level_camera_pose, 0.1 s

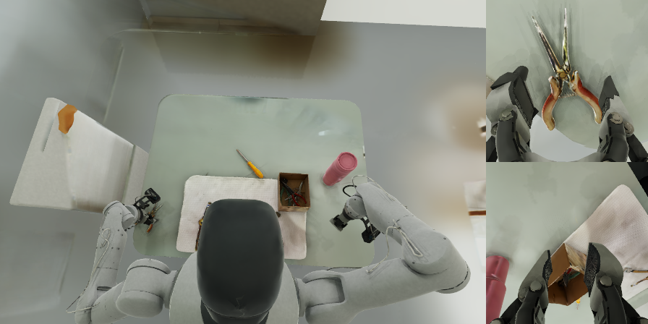R 387 1155 172, -8 98 -18, -77 -17 -61, 38. L -430 1322 233, 18 97 19, 74 -1 -67, 72. Camera 1336, 0 94 35, 100 0 0
R597789293492598482423483439038 L392830308518597519574499433072

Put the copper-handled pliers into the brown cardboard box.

L393832308518596519574499433071
